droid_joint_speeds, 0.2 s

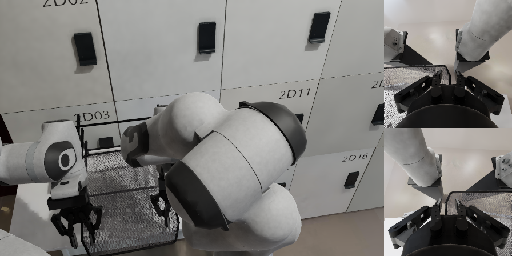R joints -8 -30 35 -168 30 111 135, 166 -126 137, -48 3 -88, -1 100 4, 36. L joints -34 -29 13 -171 -9 117 117, 152 128 138, -49 -4 -87, 0 100 -5, 36. Camera -447 -60 1063, 72 -13 -68, -18 -98 0

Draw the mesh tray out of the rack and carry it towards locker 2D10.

[-0.27, 0.43, 0.07, 0.33, -0.25, 0.14, 0.03, 0.58, -0.01, 0.41, 0.14, 0.35, 0.04, 0.03, 0.15, 0.58]
